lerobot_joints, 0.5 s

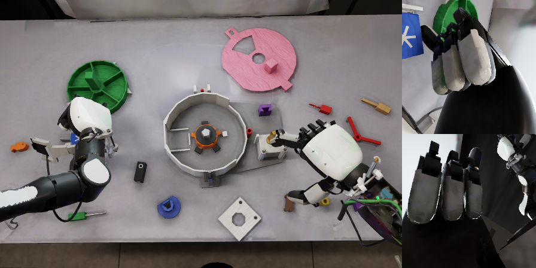R joints -74 -46 47 5 76 -46, 335 -152 123, -7 82 -57, -92 -28 -28, 94, tips 29 130 73, 31 13 84, 25 72 2, 41 69 -11, 56 66 -23. L joints 48 -61 53 96 58 -23, 423 318 45, 0 18 -98, 100 -2 -1, 42, tips 28 -107 75, 31 -43 82, 11 -76 7, 25 -76 -5, 41 -76 -18. Camera 149 -4 856, 33 4 -94, 1 -100 -3
{"right_j1.pos": -73.9, "right_j2.pos": -45.6, "right_j3.pos": 47.4, "right_j4.pos": 4.8, "right_j5.pos": 75.7, "right_j6.pos": -46.4, "right_grip.pos": 100, "right_thumb_x.pos": 29.2, "right_thumb_y.pos": 130.0, "right_thumb_z.pos": 72.8, "right_index_x.pos": 30.9, "right_index_y.pos": 12.5, "right_index_z.pos": 84.4, "right_middle_x.pos": 25.0, "right_middle_y.pos": 71.8, "right_middle_z.pos": 1.7, "right_ring_x.pos": 40.6, "right_ring_y.pos": 68.6, "right_ring_z.pos": -10.6, "right_little_x.pos": 56.1, "right_little_y.pos": 65.7, "right_little_z.pos": -22.8, "left_j1.pos": 47.7, "left_j2.pos": -61.0, "left_j3.pos": 53.1, "left_j4.pos": 96.3, "left_j5.pos": 58.1, "left_j6.pos": -23.5, "left_grip.pos": 44, "left_thumb_x.pos": 28.0, "left_thumb_y.pos": -106.9, "left_thumb_z.pos": 74.5, "left_index_x.pos": 31.4, "left_index_y.pos": -42.9, "left_index_z.pos": 82.3, "left_middle_x.pos": 10.8, "left_middle_y.pos": -76.4, "left_middle_z.pos": 7.1, "left_ring_x.pos": 25.3, "left_ring_y.pos": -76.4, "left_ring_z.pos": -5.0, "left_little_x.pos": 40.6, "left_little_y.pos": -76.1, "left_little_z.pos": -17.7}

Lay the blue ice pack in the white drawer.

{"right_j1.pos": -73.9, "right_j2.pos": -45.6, "right_j3.pos": 47.4, "right_j4.pos": 4.8, "right_j5.pos": 75.7, "right_j6.pos": -46.4, "right_grip.pos": 100, "right_thumb_x.pos": 29.2, "right_thumb_y.pos": 130.0, "right_thumb_z.pos": 72.8, "right_index_x.pos": 30.9, "right_index_y.pos": 12.5, "right_index_z.pos": 84.4, "right_middle_x.pos": 25.0, "right_middle_y.pos": 71.8, "right_middle_z.pos": 1.7, "right_ring_x.pos": 40.6, "right_ring_y.pos": 68.6, "right_ring_z.pos": -10.6, "right_little_x.pos": 56.1, "right_little_y.pos": 65.7, "right_little_z.pos": -22.8, "left_j1.pos": 48.2, "left_j2.pos": -62.8, "left_j3.pos": 56.9, "left_j4.pos": 97.1, "left_j5.pos": 55.6, "left_j6.pos": -24.9, "left_grip.pos": 0, "left_thumb_x.pos": 28.0, "left_thumb_y.pos": -106.9, "left_thumb_z.pos": 74.5, "left_index_x.pos": 31.4, "left_index_y.pos": -42.9, "left_index_z.pos": 82.3, "left_middle_x.pos": 10.8, "left_middle_y.pos": -76.4, "left_middle_z.pos": 7.1, "left_ring_x.pos": 25.3, "left_ring_y.pos": -76.4, "left_ring_z.pos": -5.0, "left_little_x.pos": 40.6, "left_little_y.pos": -76.1, "left_little_z.pos": -17.7}
